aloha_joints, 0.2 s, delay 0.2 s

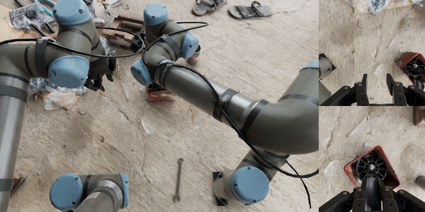R joints -45 -101 -97 -73 90 -20, 482 -9 208, 2 1 -100, 91 -41 1, 26. L joints -91 -70 -104 -97 89 -55, 344 171 344, 0 -1 -100, 81 -59 1, 42. Camera -41 -8 999, 41 -1 -91, -3 -100 -1
[-1.584, -1.228, -1.817, -1.687, 1.554, -0.954, 0.48, -0.783, -1.760, -1.691, -1.272, 1.577, -0.353, 0.30]

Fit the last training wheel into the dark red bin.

[-1.584, -1.228, -1.817, -1.687, 1.554, -0.954, 0.48, -0.782, -1.764, -1.704, -1.256, 1.577, -0.352, 0.05]
